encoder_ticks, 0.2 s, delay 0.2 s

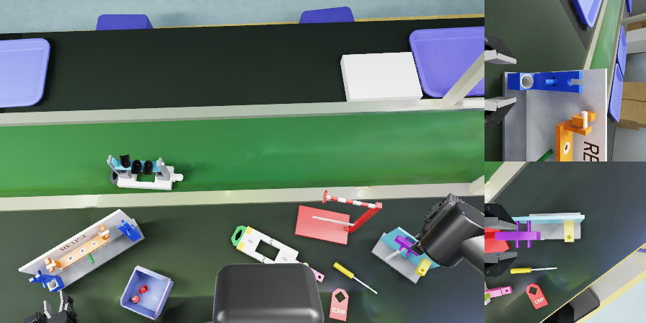R joints -71 -93 81 -133 147 -77 -55, 264 -430 227, -12 7 -99, -78 62 13, 30. L joints 75 65 -13 -97 76 -60 27, 119 587 83, 72 48 -49, 55 -83 0, 44. Camera 76 23 1252, 38 2 -92, 1 -100 -2
1245,995,2972,534,3721,1175,1418,30,2896,2788,1905,939,2910,1371,2358,44

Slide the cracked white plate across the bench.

1162,1033,2937,424,3614,1030,1469,36,2896,2788,1905,939,2910,1371,2358,44
